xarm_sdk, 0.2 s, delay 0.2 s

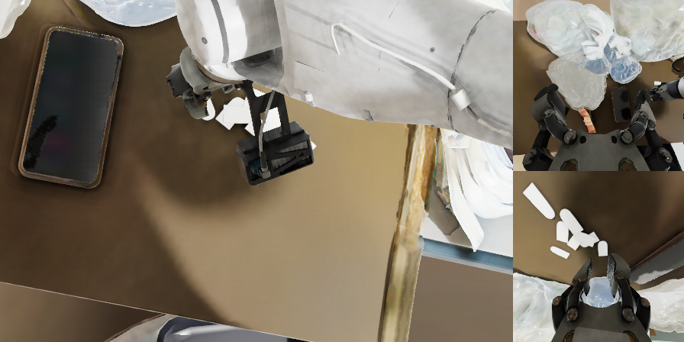R 401 102 36, 0 -1 -100, -36 93 -1, 28. L 455 342 250, 77 -22 -59, -27 -96 1, 120. Camera 157 214 880, 18 -18 -97, -3 -98 18
right.set_servo_cartesian([401.4, 101.9, 35.8, -179.6, -0.3, -158.8])
right.set_gripper_position(195)
left.set_servo_cartesian([455.2, 342.0, 250.1, 178.9, -53.7, -14.7])
left.set_gripper_position(850)

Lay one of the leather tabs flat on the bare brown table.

right.set_servo_cartesian([400.5, 107.0, 29.1, -180.2, -0.2, -155.7])
right.set_gripper_position(186)
